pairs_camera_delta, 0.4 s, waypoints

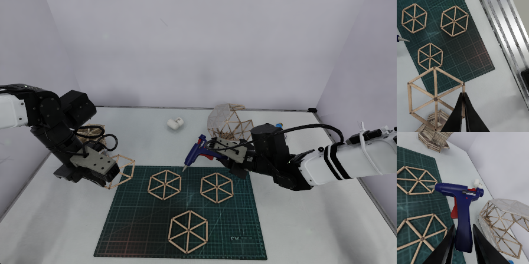R 73 73 657, -64 -5 77, 36 -90 24, 30. L -246 128 529, 36 77 53, -43 64 -64, 4. Camera 589, 2 -76 -65

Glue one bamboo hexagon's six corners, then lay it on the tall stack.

R: position x=-1 y=+5 z=+0 rotation rx=+0.4 ry=-1.5 rz=+0.0 grip=-30 | L: position x=-11 y=-27 z=-10 rotation rx=-1.7 ry=-1.1 rz=-2.2 grip=-4
